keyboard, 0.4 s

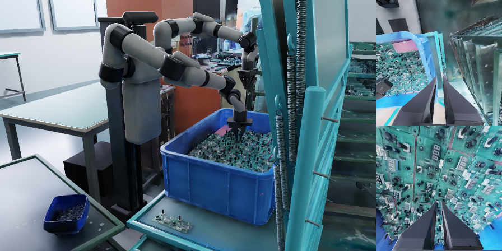R 217 513 1225, 0 100 -2, 97 0 -24, 10. L 299 353 1542, 3 100 2, 62 -4 79, 14. Camera 666, 0 34 94, 100 0 0

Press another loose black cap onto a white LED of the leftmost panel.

R> f6 s1 L> x1
